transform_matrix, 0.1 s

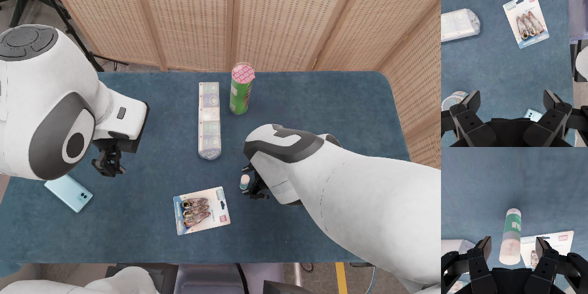R 366 -39 73, -6 49 -87, -99 -13 0, 60. L 328 251 316, -1 0 -100, -100 2 1, 85. Camera 152 3 862, 37 7 -93, 15 -99 -1
right matrix: 0.116 -0.991 -0.062 0.366 -0.859 -0.131 0.494 -0.039 -0.498 -0.004 -0.867 0.073; gripper: 0.060
left matrix: -0.018 -1.000 -0.014 0.328 -1.000 0.018 -0.004 0.251 0.004 0.014 -1.000 0.316; gripper: 0.085

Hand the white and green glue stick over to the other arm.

right matrix: 0.119 -0.991 -0.064 0.368 -0.861 -0.136 0.490 -0.038 -0.494 -0.003 -0.869 0.068
